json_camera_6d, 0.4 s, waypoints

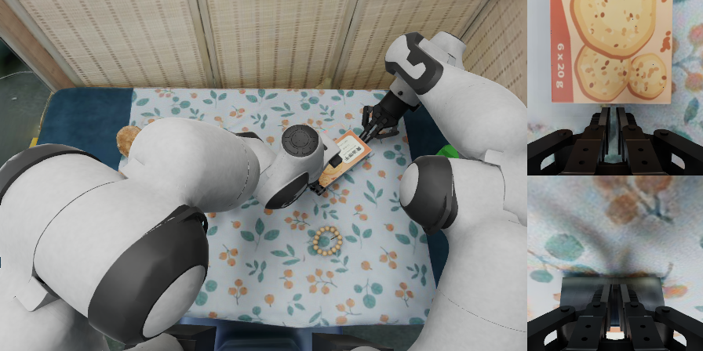R 312 -116 951, -45 66 60, 63 71 -31, 7. L 126 18 887, 18 26 95, 62 72 -31, 7. Camera 868, -1 -39 -92
{"right": {"position": [0.312, -0.116, 0.951], "rotation": [0.632, -0.235, 0.738, 0.627, 0.714, -0.310], "gripper": 0.007}, "left": {"position": [0.126, 0.018, 0.887], "rotation": [0.764, -0.645, 0.031, 0.620, 0.720, -0.311], "gripper": 0.007}}

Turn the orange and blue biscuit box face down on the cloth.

{"right": {"position": [0.292, -0.101, 0.941], "rotation": [0.630, -0.238, 0.740, 0.636, 0.705, -0.315], "gripper": 0.007}, "left": {"position": [0.146, 0.001, 0.895], "rotation": [0.758, -0.652, 0.005, 0.621, 0.720, -0.309], "gripper": 0.007}}
